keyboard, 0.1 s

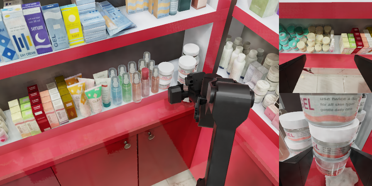R 170 677 694, -24 29 93, 97 0 25, 55. L -414 452 335, -33 66 68, 90 2 43, 86. Camera 724, 0 73 69, 100 1 0

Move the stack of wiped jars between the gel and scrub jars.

R> a1 w1 x7
